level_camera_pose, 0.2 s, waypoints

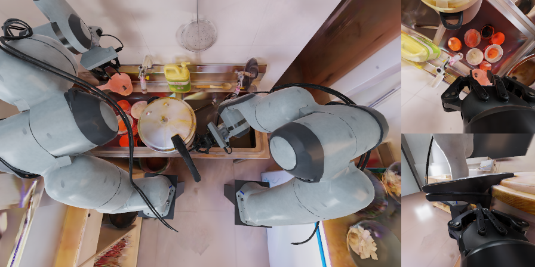R -66 773 133, -87 18 -47, -48 0 88, 0. L -464 632 511, 3 100 -4, -84 1 -54, 47. Camera 911, -2 96 28, 100 2 0
R484693283413518453452500588000 L384658378503600496416501446047

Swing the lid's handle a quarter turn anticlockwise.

R483693283414517452452500588000 L391657370502600497417499445047
